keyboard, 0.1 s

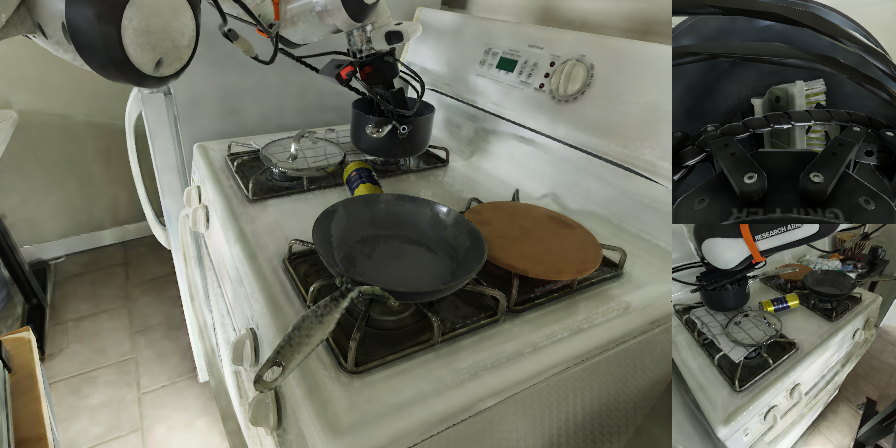R 131 285 792, 34 94 -7, 23 -15 -96, 83. Camera 351, 2 53 85, 100 -3 0

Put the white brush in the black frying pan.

> x40
